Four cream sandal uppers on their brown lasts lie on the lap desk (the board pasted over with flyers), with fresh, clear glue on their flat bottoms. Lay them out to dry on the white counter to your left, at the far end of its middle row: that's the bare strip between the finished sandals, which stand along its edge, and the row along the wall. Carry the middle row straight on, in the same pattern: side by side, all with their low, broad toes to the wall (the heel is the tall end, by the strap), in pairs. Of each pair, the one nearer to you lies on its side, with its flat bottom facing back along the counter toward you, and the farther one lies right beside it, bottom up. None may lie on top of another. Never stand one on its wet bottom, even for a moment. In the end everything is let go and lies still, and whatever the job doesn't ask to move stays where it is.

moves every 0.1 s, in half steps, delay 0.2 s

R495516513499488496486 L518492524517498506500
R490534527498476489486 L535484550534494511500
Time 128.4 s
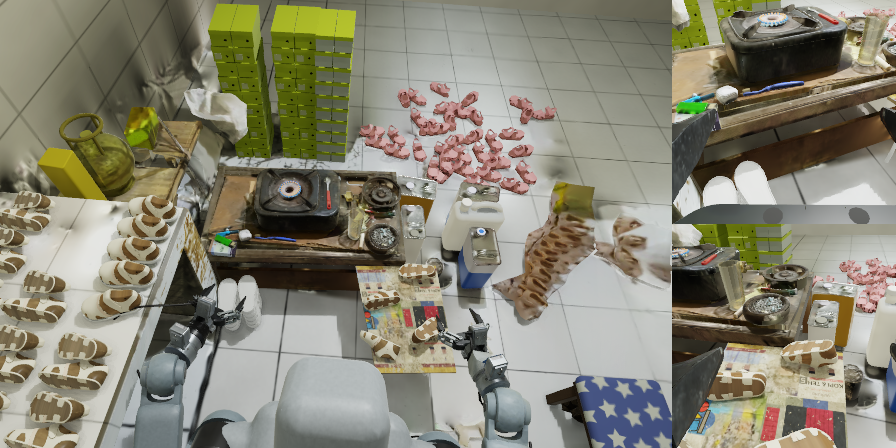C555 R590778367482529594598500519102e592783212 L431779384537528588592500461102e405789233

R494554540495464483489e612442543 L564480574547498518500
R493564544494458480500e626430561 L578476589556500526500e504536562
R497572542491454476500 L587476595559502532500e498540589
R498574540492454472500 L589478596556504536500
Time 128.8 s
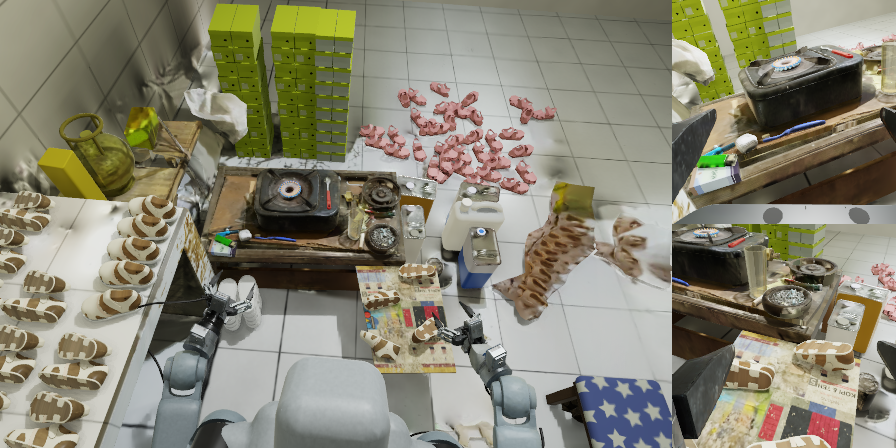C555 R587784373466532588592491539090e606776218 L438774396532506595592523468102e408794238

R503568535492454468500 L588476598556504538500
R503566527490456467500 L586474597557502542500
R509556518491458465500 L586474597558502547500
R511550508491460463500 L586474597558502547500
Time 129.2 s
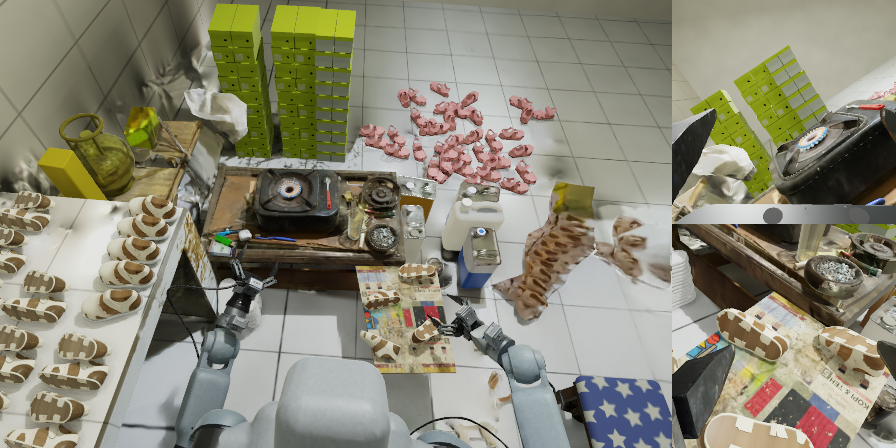C555 R585797380446546571570477568090e626762236 L455766415536474590579559485102e409802260

R512540502491464463500 L584474599559504549500
R508532500493468466500 L584472599559504551500
R506522499494468468500 L577466602556508554500
R505518497492468470500 L580462600552512556500
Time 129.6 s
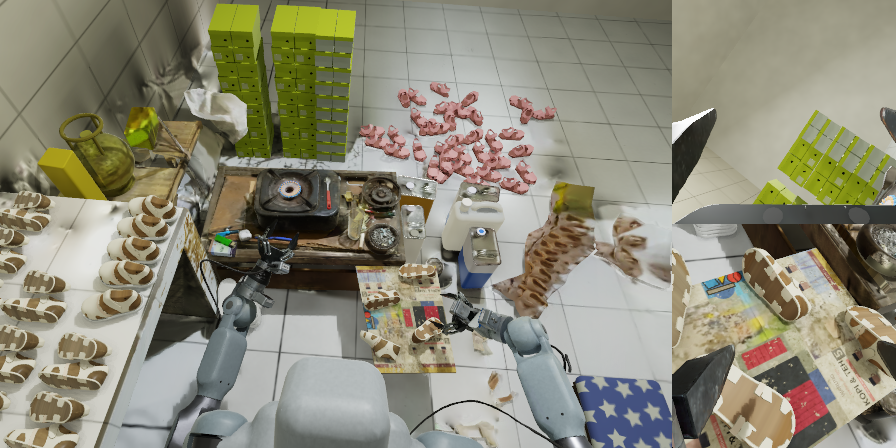C555 R586807381443564551541468585090e636750253 L473758433552453572553583517102e414803290

R504514499492466468500 L565456599548516557500e485384685
R504514499492464468500 L561454592542520556500e486352679
R504510499491462465500 L545458581534522554500
R505510497489462465500 L537462567524522550500
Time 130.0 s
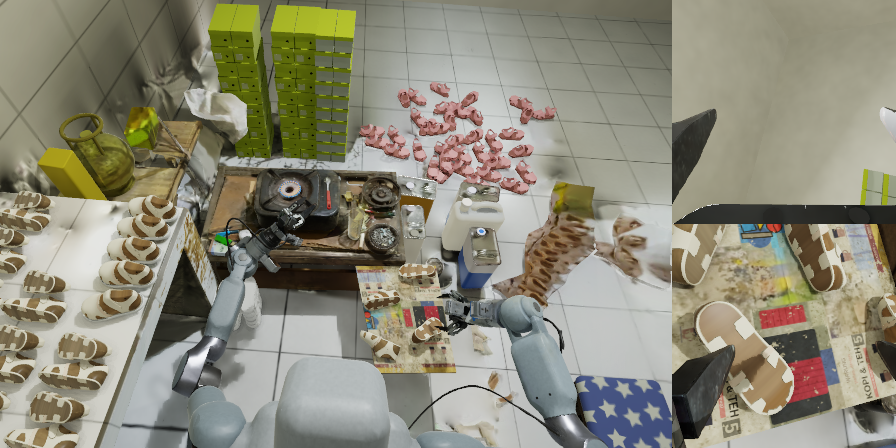C555 R587811379450580533510467594090e635753265 L490749450577455546522586546102e416787324

R502504498490464469500e495488573 L520466551519516549500
R502504498492468472500e498474561 L512466539517514548500
R507506495491474474500 L502466521518512551500e513358556
R501506496492478480500 L498466512519510557500e505360538
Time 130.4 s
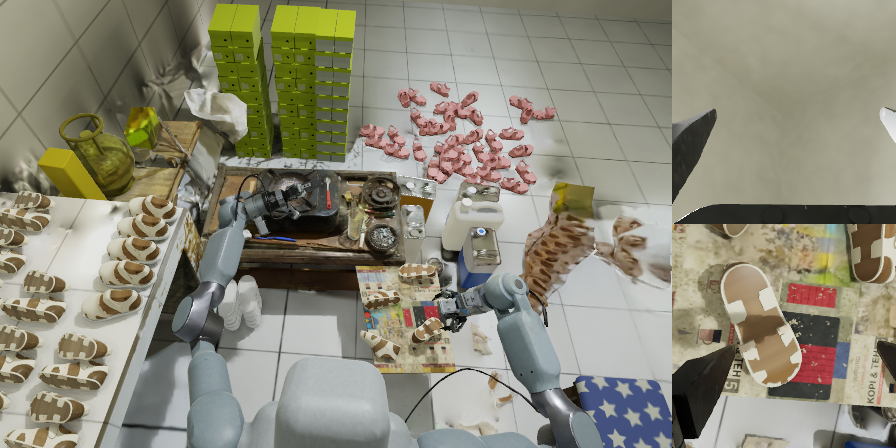C555 R588814378465592515478476595090e633755279 L499742459595480525501580561102e418758349

R505510497493480482500 L487472495520506561500
R507510495493482482500 L484470489519504559500
R507512493493482482500 L482478470518506561500
R507514495493480482500 L483478464520506563500
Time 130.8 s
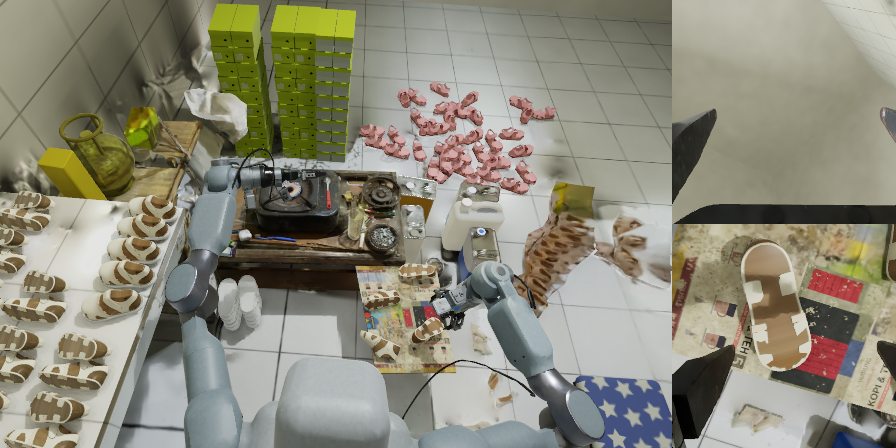C555 R588815377477597505461486591090e634748288 L498735460597515518476567571102e418731355

R505524495493480482500 L477478461519504557500
R503530495493482482500 L480482459516502552500
R499536494495486487500 L481490463512502541500
R498538498498492491500 L484490468509502535500
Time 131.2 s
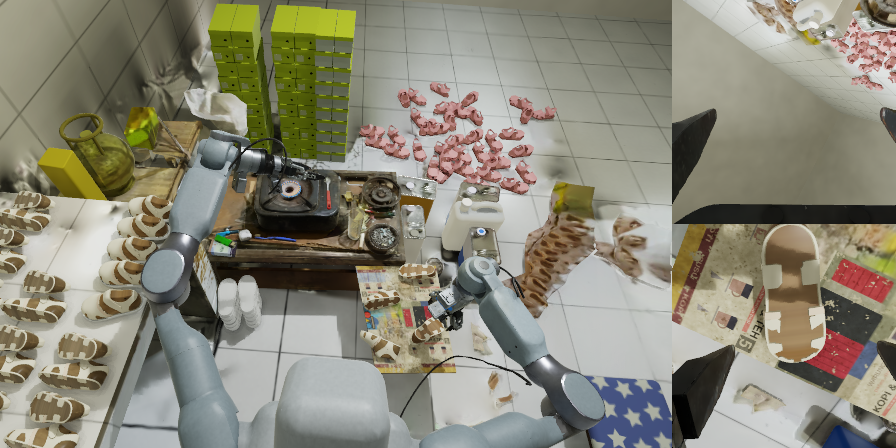C555 R590819376489599499448495585090e633742294 L495731454584550521456543579102e411707351

R500524498e500484508 L487498483504500519500e500448478
R499510496e501482504 L495498493503500507500
R506498501 L498506500
hold
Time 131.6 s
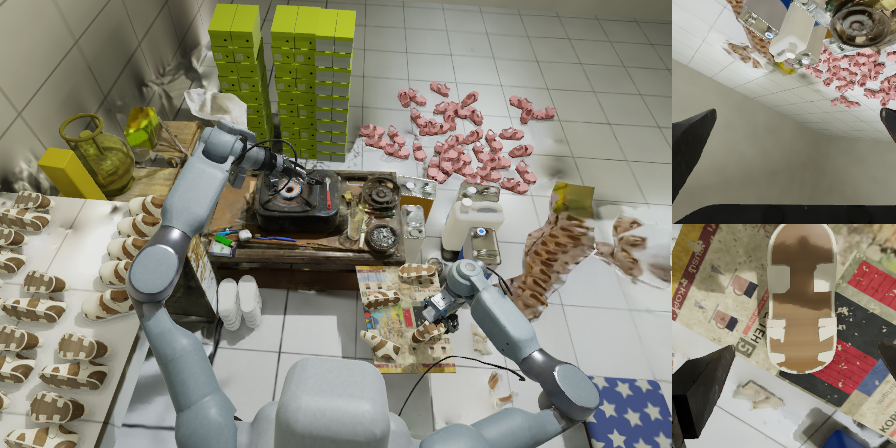C555 R589825375494600496443499582090e632740297 L492729449574563523449530581102e410692345

hold
hold
R495528495
R487556491
R486562487
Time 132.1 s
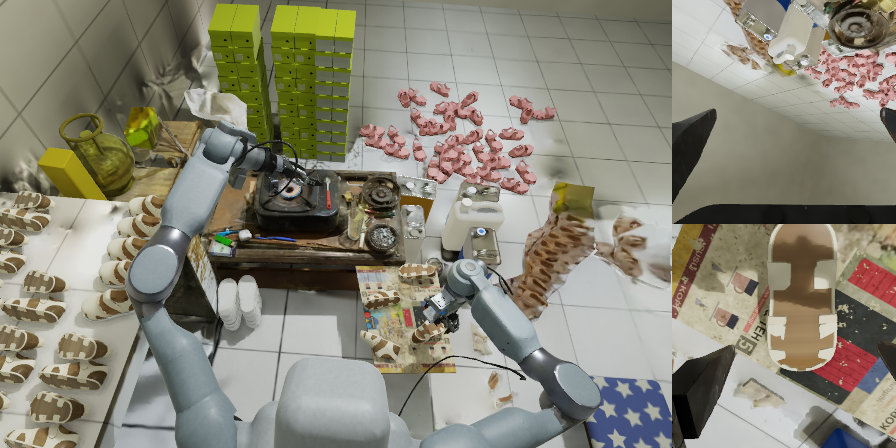C555 R589825376494600497443499582090e632740297 L492729449574564523449529581102e410692345

R487550491e496498509 Le511476494
R495536497500502500483e498488510 Le516470493
R496526497498500500483 L496504499
R498514500500500500460
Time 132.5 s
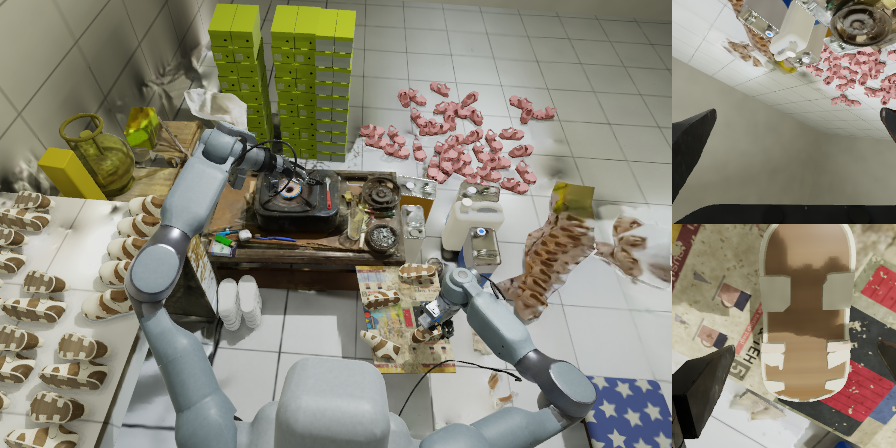C555 R587835374494600497444499583088e631741298 L492729449574563523449530581102e410690345

R496506501500500502460
R498502498500500500460 Le515480497
R498502498500500500460e501488504 Le515480497
R494466499500500502460e504476501 L503502495502504509480
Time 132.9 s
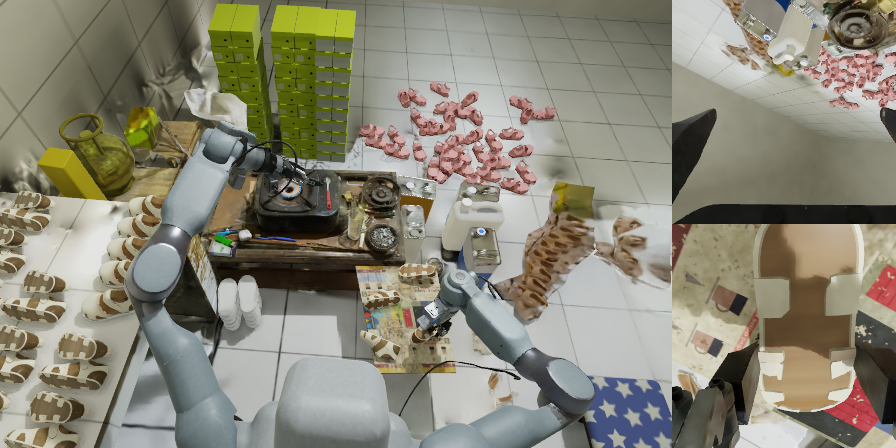C555 R587838374494600497444499583055e631740299 L492729449574563523449530581102e411688344

R492428500499502504460 L511500486505508513480
R478390520501514516490 L519498479509512518485
R461374531500524529490 L517498475510514520495
R443384550499538543490 L520502471512516523500e540444482
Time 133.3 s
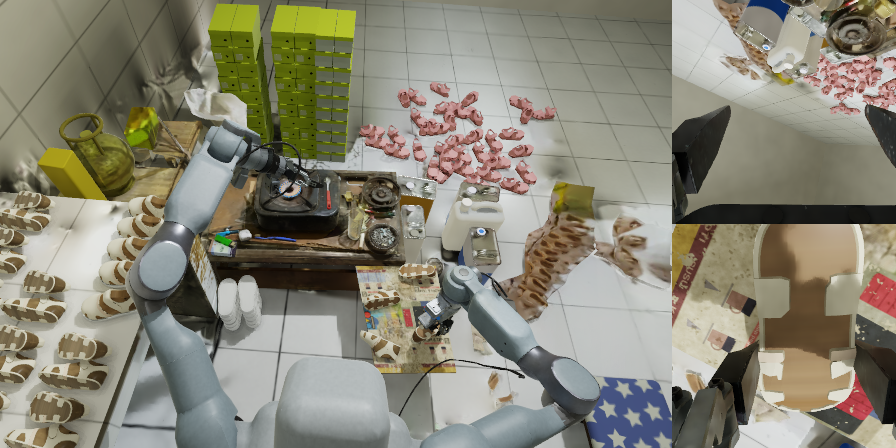C555 R586829373491599495446499584055e632737298 L493730447570568522450524583085e414684343

R427400558499550555490 L523504468513518527500e548438477
R424424562496556560490e507496487 L519506465514520531500
R425440558496556560490e508504479 L519504465514520529500
R425448556494556560490 L522504464514520529500
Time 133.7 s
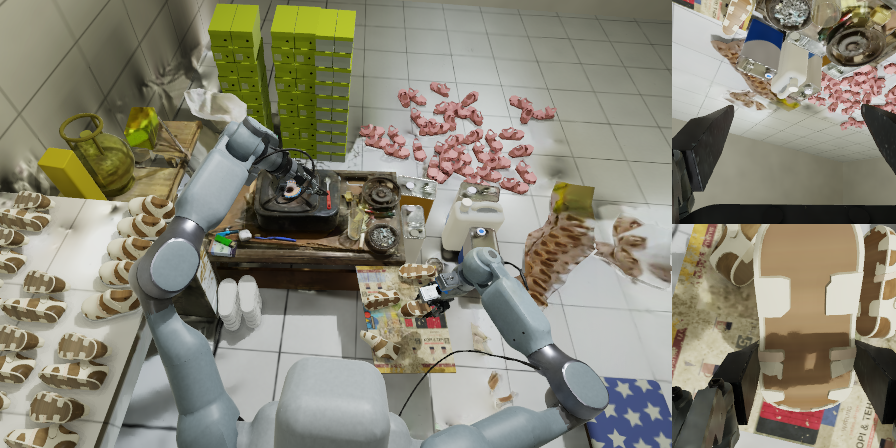C555 R571807382457590501475487596055e633734296 L497731442559578521458508590082e421675340

R421448555493556562490 L522504464512520529500e551448472
R419448555493556562490 L522504464512518531500e555450470
R416448550493554562490 L517506467514518531500
R413448545493552562490 L519504465514518529500
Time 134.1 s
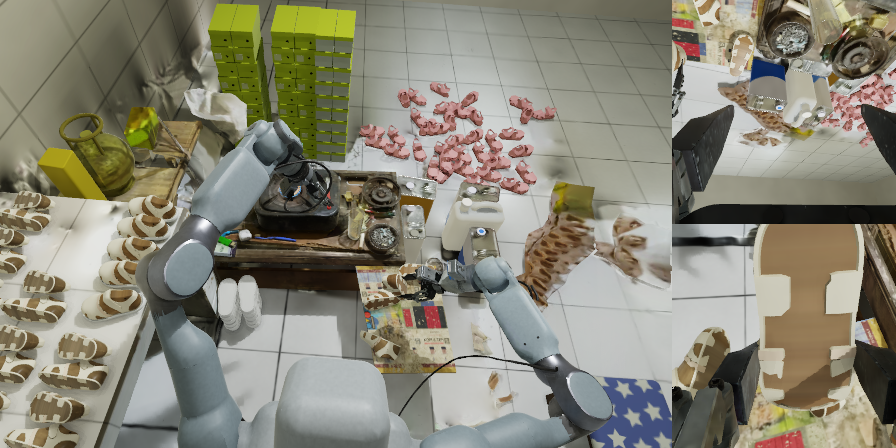C555 R555795395425562523522490597055e635738291 L502732434545587522472491596082e429667336

R411450545493552562490 L520506463514518529500
R409448545495552562490e489564482 L520506463514520531500
R404448542495552564490e478582496 L517506465512520531500
R398442538495550566490 L515506466510518529500
